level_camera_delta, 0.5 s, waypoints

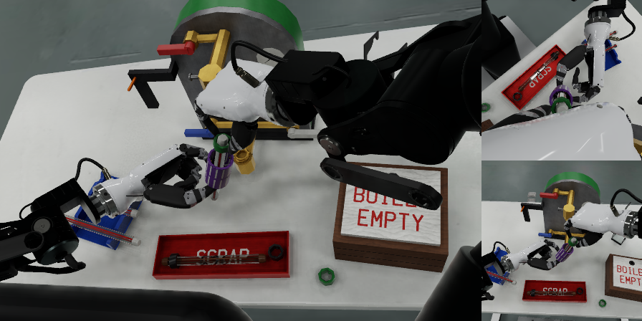R -134 489 371, -50 85 -14, -62 -24 75, 24, tips -42 126 187, -45 171 205, -49 122 152, -69 128 142, -89 134 133. L -169 588 374, 98 12 -15, 15 -1 99, 13, tips 37 103 197, 40 153 209, 44 111 154, 66 116 149, 87 119 142. Camera 714, -18 81 56, 98 22 0

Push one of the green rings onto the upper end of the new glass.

R497509500500500500483t500500500i500500500m500500500 L500500500500500500487t500500500
